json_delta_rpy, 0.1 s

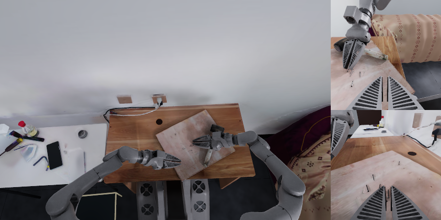R 516 -149 33, 17 84 -51, 98 -20 0, 11. L 383 -32 91, -4 -84 -54, -100 5 0, 10. Camera 80 50 1302, 47 -2 -88, -6 -100 -1

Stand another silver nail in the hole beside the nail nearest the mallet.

{"right": {"grip": 0.10}, "left": {"grip": 0.10}}
